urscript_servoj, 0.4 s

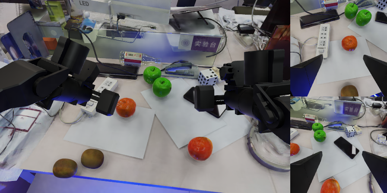R joints 14 87 73 -26 3 2, 434 -214 214, 76 12 -64, 16 -99 1, 85. L joints -23 98 85 -41 -3 -3, 416 143 176, 56 -17 -81, -32 -95 -2, 86. Camera 67 -37 600, 65 6 -75, 10 -100 0
servoj([0.2374, 1.5241, 1.2824, -0.4525, 0.0606, 0.0376]) # right
rq_move(2) # right
servoj([-0.3975, 1.7032, 1.4802, -0.7204, -0.0610, -0.0528]) # left
rq_move(0) # left

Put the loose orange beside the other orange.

servoj([0.0618, 1.2619, 1.2929, -0.7253, 0.0115, 0.0020]) # right
rq_move(0) # right
servoj([-0.4421, 1.9602, 1.6401, -0.7160, -0.0052, -0.0054]) # left
